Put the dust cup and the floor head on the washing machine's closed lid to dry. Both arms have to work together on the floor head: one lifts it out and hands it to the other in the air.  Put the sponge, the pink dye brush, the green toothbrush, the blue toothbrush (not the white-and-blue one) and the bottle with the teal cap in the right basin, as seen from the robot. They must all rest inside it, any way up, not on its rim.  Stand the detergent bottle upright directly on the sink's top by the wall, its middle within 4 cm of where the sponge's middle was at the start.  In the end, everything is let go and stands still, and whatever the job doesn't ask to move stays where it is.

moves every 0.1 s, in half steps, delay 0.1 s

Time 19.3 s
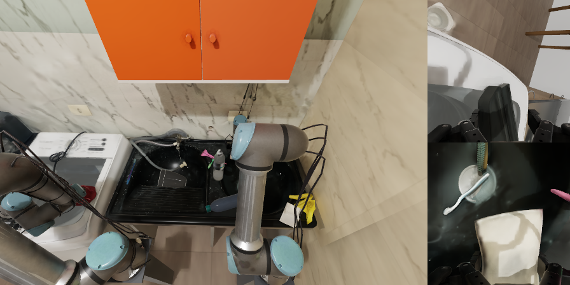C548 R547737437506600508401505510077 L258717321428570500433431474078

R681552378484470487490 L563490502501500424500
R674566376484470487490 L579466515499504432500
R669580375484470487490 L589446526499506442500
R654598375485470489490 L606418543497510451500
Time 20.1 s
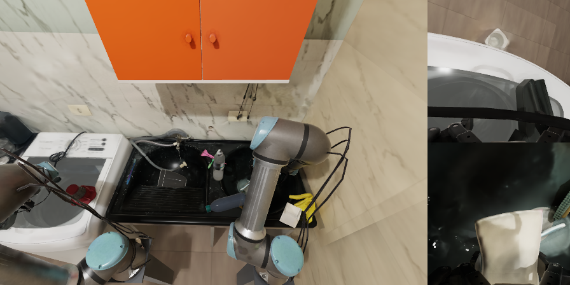C548 R587757408515599497402514484077 L278706327471596500406472480087

R575618418491484494490 L648364582498520462500
R550606443494488495490 L643368578496518463500
R532596463495492496490 L638372575498518465500
R520570479498496497514 L617390562497516471500
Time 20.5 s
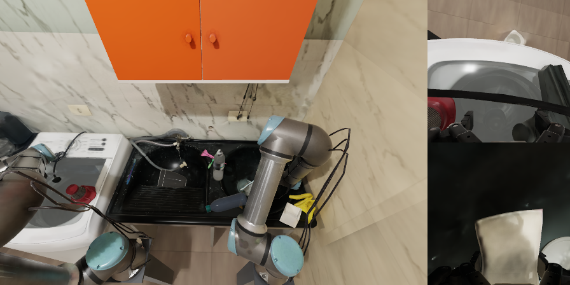C548 R596772397518598494404516476077 L296691337487599501402487488087

R510546490499498498510 L598406553497512475500
R508526497502500499510 L567434536499508484500
R504512499502500499510 L543458523500506490500
R504504502502500499510 L524476513501504494500
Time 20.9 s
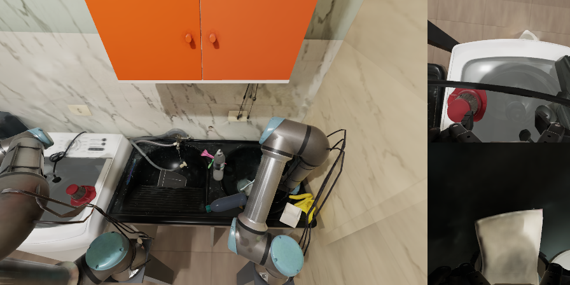C548 R598779395519598494405517475082 L308679344498600500400498493087

L512486506
L505492504
L502494503
L500496503
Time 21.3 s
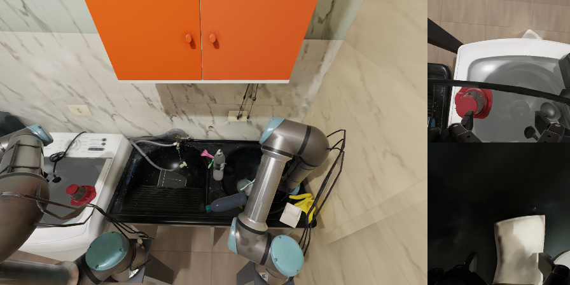C548 R598780395519598494405517475087 L310677345500600500400500494087

hold
hold
hold
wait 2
R494470502 L526508513499500496468
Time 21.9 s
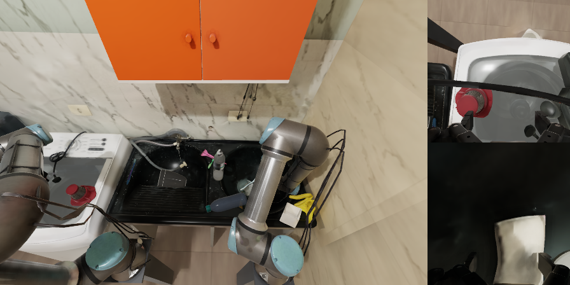C548 R598780395519598494405517475087 L310677345500600500400500495087

R488442504 L554514528499500491468
R472398505505494507500 L599524551500500483468
R456362504511488512500 L635534567498502477490
R436342503524476524500 L662540582501502473481
